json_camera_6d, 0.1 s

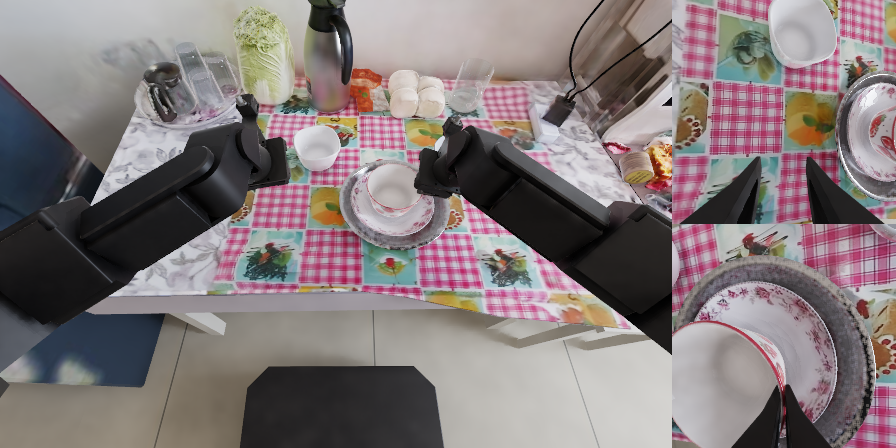R 173 -71 599, -22 21 95, 96 24 17, 3. L -106 -92 545, 22 1 98, 97 -13 -22, 34. Base. Camera 591, 1 -50 -87
{"right": {"position": [0.173, -0.071, 0.599], "rotation": [0.192, -0.947, 0.258, 0.955, 0.241, 0.172], "gripper": 0.003}, "left": {"position": [-0.106, -0.092, 0.545], "rotation": [-0.125, -0.991, 0.043, 0.967, -0.131, -0.216], "gripper": 0.034}, "base": [0.000, 0.000, 0.000]}

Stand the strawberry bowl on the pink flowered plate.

{"right": {"position": [0.173, -0.073, 0.599], "rotation": [0.192, -0.948, 0.253, 0.956, 0.239, 0.170], "gripper": 0.000}, "left": {"position": [-0.106, -0.092, 0.545], "rotation": [-0.125, -0.991, 0.043, 0.967, -0.131, -0.217], "gripper": 0.034}, "base": [0.000, 0.000, 0.000]}
